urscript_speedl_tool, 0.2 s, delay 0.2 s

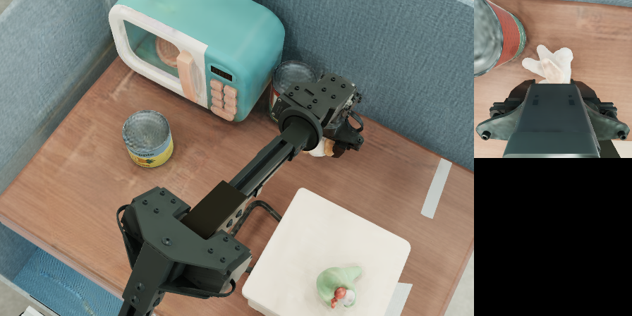R 114 713 371, 5 99 13, 90 1 -44, 41. Camera 765, 0 90 44, 100 0 0

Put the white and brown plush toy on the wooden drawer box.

speedl(in_tool([0.006, 0.002, -0.002, 0.00, 0.00, 0.00]), a=5)
rq_move(100)
